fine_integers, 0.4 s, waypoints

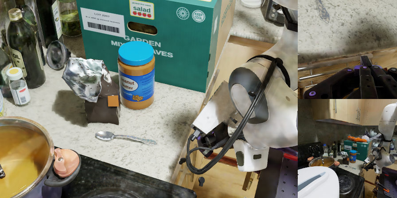R 360 -60 38, 62 -33 -71, -23 -94 24, 1. Camera 230 580 740, 29 -69 -67, -92 -39 0
35979,-5951,3816,26441,-1921,9977,66

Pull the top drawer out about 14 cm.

36652,-6919,263,26540,-1235,9479,13
